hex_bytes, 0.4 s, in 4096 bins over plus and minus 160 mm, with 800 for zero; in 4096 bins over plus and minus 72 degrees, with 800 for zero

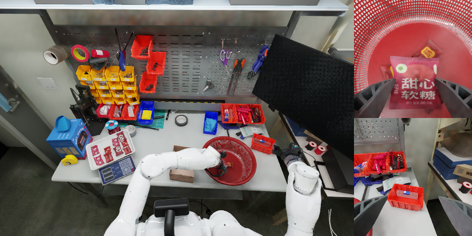R 589 860 558, 23 47 85, 97 0 -26, 77. L 269 1075 553, 38 87 32, 64 0 -77, 58. Camera 1120, -1 74 67, 100 2 0

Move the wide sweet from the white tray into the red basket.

8008008008008008000007DA8038537FF8037FDC39
